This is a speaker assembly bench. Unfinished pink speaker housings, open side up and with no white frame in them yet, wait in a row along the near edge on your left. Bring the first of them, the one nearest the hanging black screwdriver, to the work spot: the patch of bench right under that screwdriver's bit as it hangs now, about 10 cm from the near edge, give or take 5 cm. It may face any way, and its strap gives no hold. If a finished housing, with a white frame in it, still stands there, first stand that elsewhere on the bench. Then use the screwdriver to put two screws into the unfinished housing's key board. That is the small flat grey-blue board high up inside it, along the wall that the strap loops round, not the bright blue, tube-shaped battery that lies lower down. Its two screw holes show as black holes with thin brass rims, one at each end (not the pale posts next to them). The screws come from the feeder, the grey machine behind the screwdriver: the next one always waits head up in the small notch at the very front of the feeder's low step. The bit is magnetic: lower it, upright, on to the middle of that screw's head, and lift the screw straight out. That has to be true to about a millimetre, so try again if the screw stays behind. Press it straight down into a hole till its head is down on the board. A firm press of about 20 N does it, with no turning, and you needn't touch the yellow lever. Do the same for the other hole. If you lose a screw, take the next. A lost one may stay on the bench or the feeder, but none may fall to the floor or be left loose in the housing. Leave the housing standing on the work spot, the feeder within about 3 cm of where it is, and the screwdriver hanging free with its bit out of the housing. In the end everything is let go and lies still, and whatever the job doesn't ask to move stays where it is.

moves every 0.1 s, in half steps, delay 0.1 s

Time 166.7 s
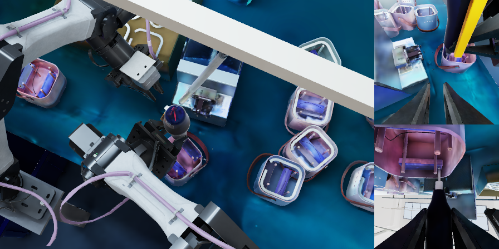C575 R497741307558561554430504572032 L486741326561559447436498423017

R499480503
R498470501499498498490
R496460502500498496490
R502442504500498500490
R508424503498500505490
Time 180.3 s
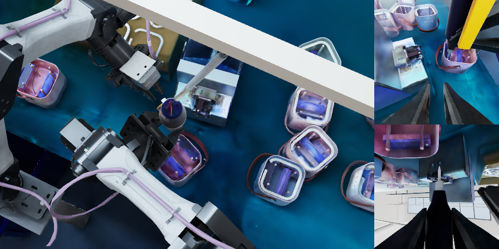C575 R496734309562554557432499574033 L486741326561559447436498423017

R504524482487498487490
R504526485487498487490
R504526485487498487490
R503524487489498487490
R502520490491498491490
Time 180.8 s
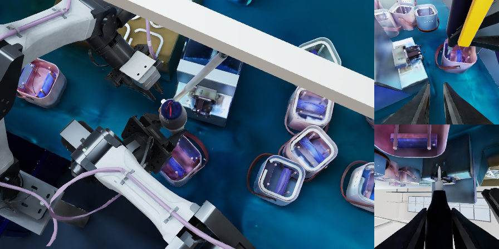C575 R496735308564553556433504574033 L486741326561559447436498423017

R501512493493498495490
R500504496
R501504497
hold
hold
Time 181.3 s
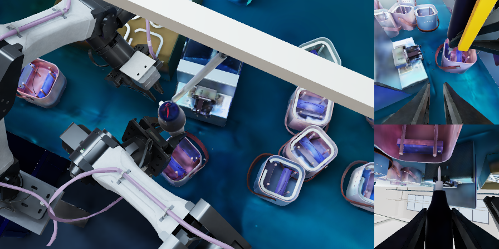C575 R496736307565553555432506573033 L486741326561559447436498423017

hold
hold
hold
hold
hold
hold
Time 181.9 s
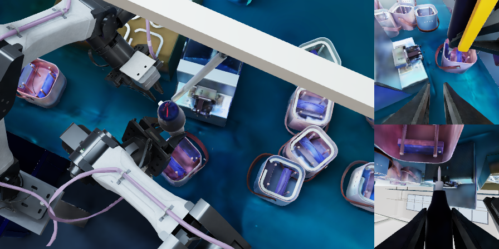C575 R496736307565553555432507573033 L486741326561559447436498423017

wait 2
R500504500
R500506500
R500506500
R499506498501500502490
R499508498
R500508500
R500508500
R500508500
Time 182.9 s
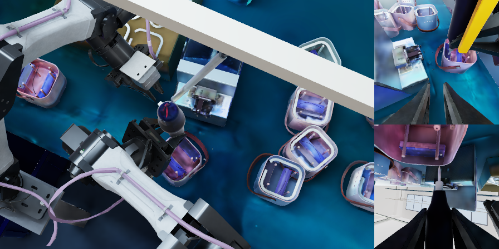C575 R496737307565553555432509573033 L486741326561559447436498423017

R500508500
R500508500
R500508500
R498508501
R498506501
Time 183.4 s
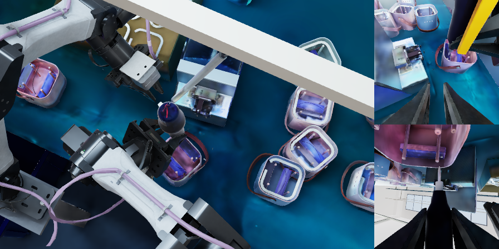C575 R496738307565553555432509572033 L486741326561559447436498423017

R498506501504500504490
R498506501504500504490
R498504501504500504490
R497498504504500504490
R497494504504502504490
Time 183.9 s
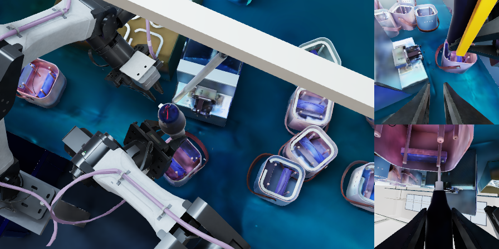C575 R497740307565553555431509572033 L486741326561559447436498423017

R498494501
R500494500
R500494500
R500494500
R500494500
R500494500
R501494502
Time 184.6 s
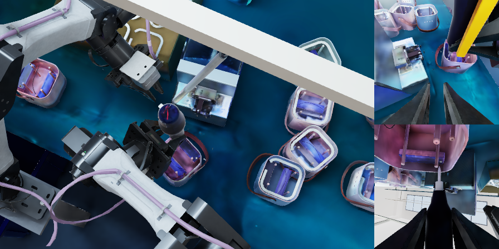C575 R496740307564553555432508573033 L486741326561559447436498423017

R501494502
R501494502
R501494502
R501494502
R501496502
hold
R501498502
hold
R501500502503500501490
hold
R501502502
hold
R501504502
R501504502
R501506502
R501506502
R501506502
R502506499
R503506501
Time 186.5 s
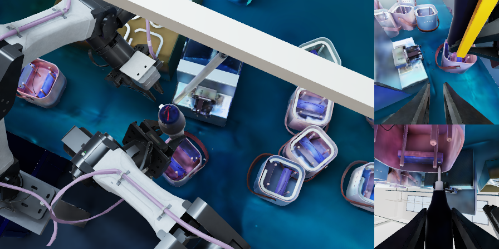C575 R496740307564553555432506573033 L486741326561559447436498423017

R502504499
hold
hold
hold
R501500502
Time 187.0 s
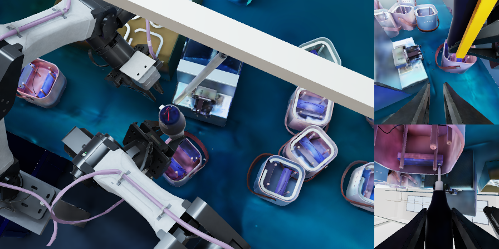C575 R496741307564553555432506573033 L486741326561559447436498423017

hold
R500500500
hold
R502502499
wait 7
R500502500
hold
hold
R498502501501500502490
hold
R498504501
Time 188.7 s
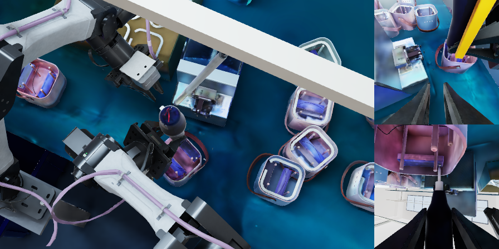C575 R496741307564553556432506573033 L486741326561559447436498423017

hold
hold
hold
R500504500
hold
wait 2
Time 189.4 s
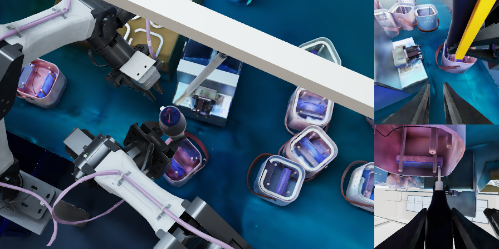C575 R496742307564553556432505573033 L486741326561559447436498423017

hold
R500508496
R501512493499498498490
R503518492496496504490
R506524490494496510490
R511528490488498517490
R513532489485498523490
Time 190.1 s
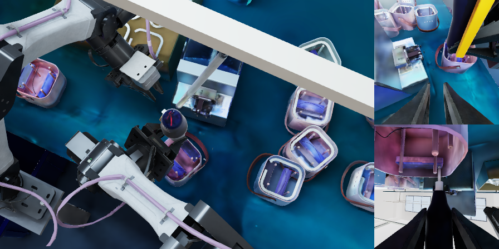C575 R497742306561553559430501571033 L486741326561559447436498423017

R512538487481498525490
R513544485479498524490
R508552480477498516490
R504558476478498509490
R503562474476498505490
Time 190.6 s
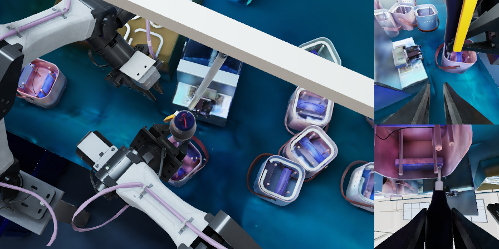C575 R498742306554558561428493569033 L486741326561559447436498423017

R504564471476500505490
R504564471475500504490
R503564474475500504490
R504542485475504504490
R503522496476506505490
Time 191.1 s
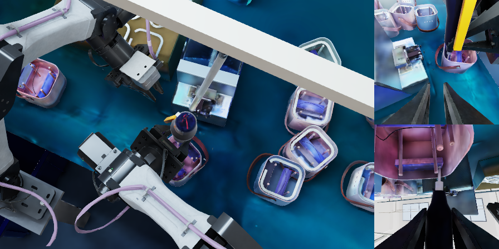C575 R499742306553558562428492569033 L486741326561559447436498423017

R500522496476506505490
R499524494479504504490
R498526492485502501490
R499528494487502500490
R499528494487502500490
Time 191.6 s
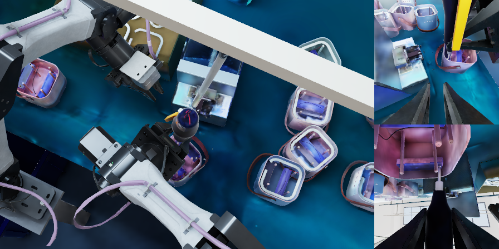C575 R499742306552562559429493570033 L486741326561559447436498423017

R499526494487502500490
R499526494487502500490
R501524493489502501490
R500522491489500501490
R499522489490500503490
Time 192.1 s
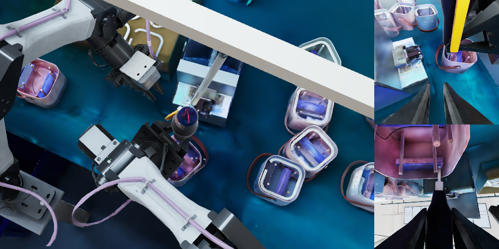C575 R499742307553562557430495571033 L486741326561559447436498423017

R500522491490500503490
R500520491490500503490
R500520491492500502490
R500520491492500502490
R500520491492500502490
R500520491492500502490
R500520491492500502490
R500520491492500502490
R500520491492500502490
R500512496492502502490
R503506501493502504490
R503500505493504504490
R504496509496504504490
R503490510
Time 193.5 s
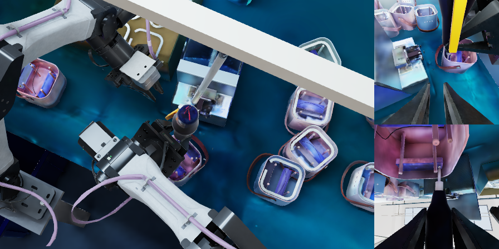C575 R499742307553565554431496572033 L486741326561559447436498423017

R503486510
R500480509
R498474505
R496464504504498498490
R496452504504498496490
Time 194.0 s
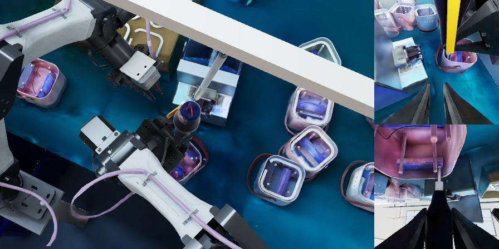C575 R499742308553567551432497573033 L486741326561559447436498423017

R500430500505498488490
R506406499510498479490
R518412496516498483490
R524422495522496487490
R530434496526496489490
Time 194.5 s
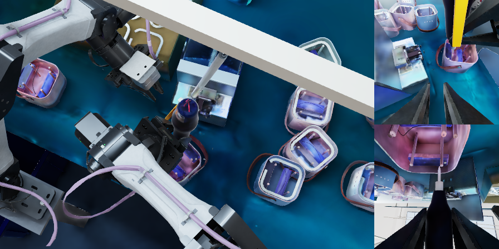C575 R499739304556570545433506574033 L486741326561559447436498423017

R529432499528496493490
R520428508532496497490
R515428513536496500490
R514426515537496502490
R513426516537496502490
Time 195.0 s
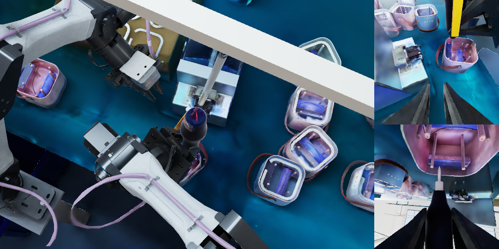C575 R504740300557569544433509573033 L486741326561559447436498423017

R508426521537496502490
R504428525536498500490
R502428526536498500490
R502430526535498498490
R502430526535498498490
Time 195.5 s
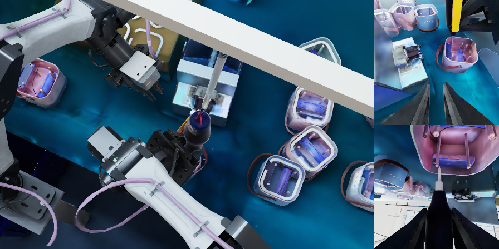C575 R505739299556570545432508573033 L486741326561559447436498423017

R502430526535498498490
R502432526533498499490
R505442524530498496490
R510458520523500493490
R510476515515500490490
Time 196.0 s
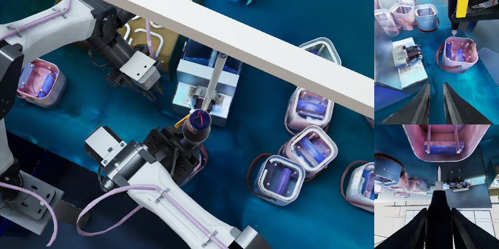C575 R504732301553566553431498573033 L486741326561559447436498423017

R510488511509500491490
R506494508505500493490
R504498504
hold
hold
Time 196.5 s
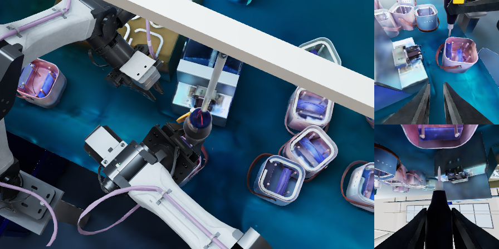C575 R505730303556562556431496573033 L486741326561559447436498423017

R500504500
R500506500
R500506500
R500506500
R500504500
R500504500
R500504500
R500504500498500501514
R500504500498500501508
R499504498498500501507
R499504498
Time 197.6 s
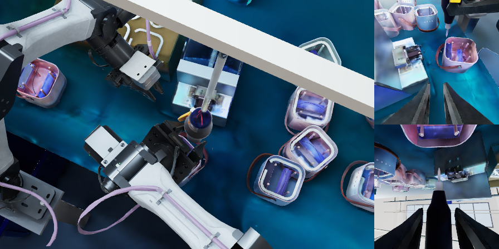C575 R505730303556562556431496573041 L486741326561559447436498423017

R499504498
R501504497
R499504498
R499504498
R499504498
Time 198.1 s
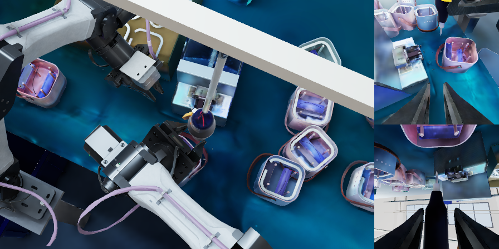C575 R505730303556562556431496573041 L486741326561559447436498423017

R489502487
R478500478
R468496467
R462490463
R465482466
R478482473
R486486476
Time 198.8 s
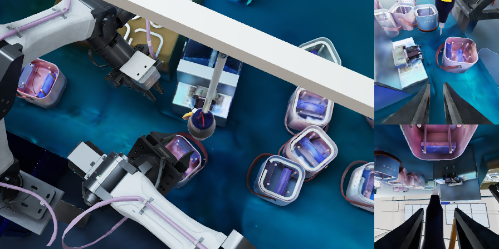C575 R498730297555561557430497571041 L486741326561559447436498423017

R489488479
R488488479
R484488481
R485488483
R487488482
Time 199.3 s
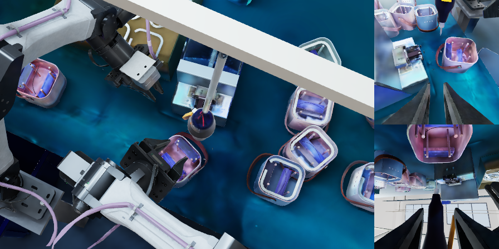C575 R495729294555561556430497572041 L486741326561559447436498423017

R490490485
R495490489
R496490493
R497490495
R497490495
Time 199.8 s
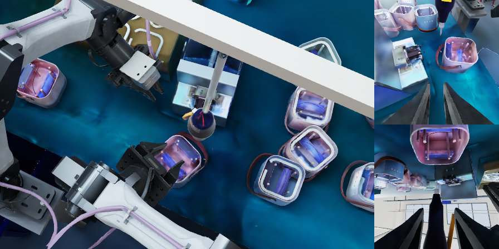C575 R494729293556561556431497572041 L486741326561559447436498423017

R497492495
R498494496
R500496496
hold
hold
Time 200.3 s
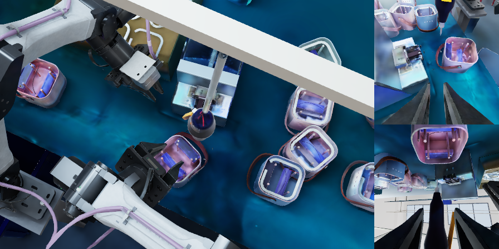C575 R494728292556562555431497573041 L486741326561559447436498423017

hold
hold
hold
hold
hold
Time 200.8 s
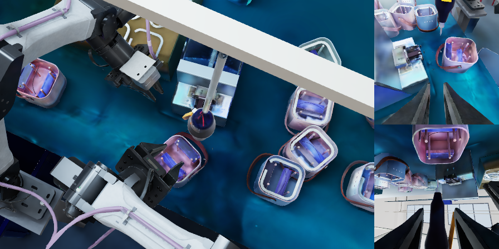C575 R494728292556562555431497573041 L486741326561559447436498423017

hold
hold
hold
hold
hold
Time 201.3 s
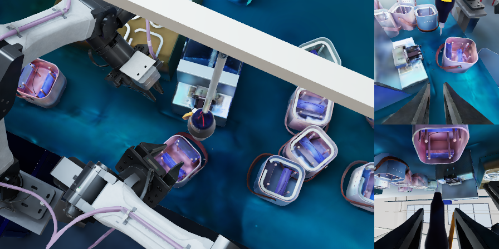C575 R494728292556562555431497573041 L486741326561559447436498423017

hold
hold
hold
hold
hold
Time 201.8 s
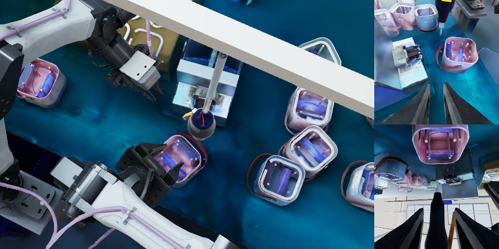C575 R494728292556562555431497573041 L486741326561559447436498423017

done
